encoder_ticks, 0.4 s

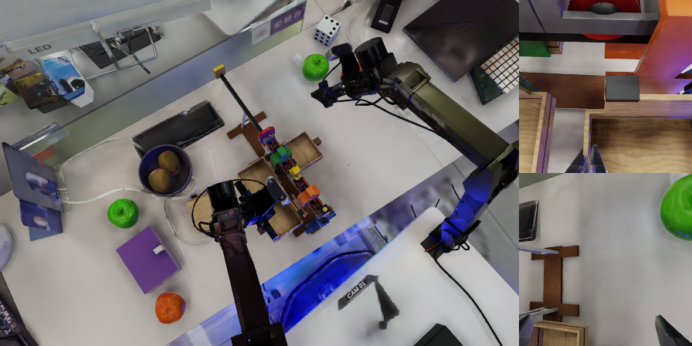R joints -1 107 98 -44 -19 19, 495 -254 166, 53 30 -79, -11 -90 -42, 79. L joints -22 118 95 -51 42 67, 367 25 96, -11 -68 -72, -99 9 6, 3. Camera 277 158 1062, 17 -16 -97, -63 -77 1
2042,3270,3165,1547,1834,2261,79,1793,3388,3128,1463,2521,2809,3

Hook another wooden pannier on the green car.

2034,3351,3227,1549,1930,2141,80,1794,3388,3128,1461,2521,2809,0
